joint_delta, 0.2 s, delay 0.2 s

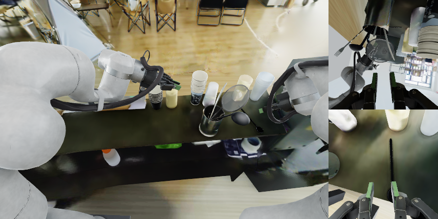R joints -15 12 -10 -128 52 142 -84, 557 -492 154, 39 31 -87, 36 -92 -17, 36. L joints -5 10 -10 -117 -74 120 -74, 564 -31 316, 4 -88 -47, 96 16 -22, 26. Camera -5 -6 868, 61 4 -79, 4 -100 -2

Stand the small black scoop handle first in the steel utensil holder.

R501559548477683651300499 L549460541490564385486499
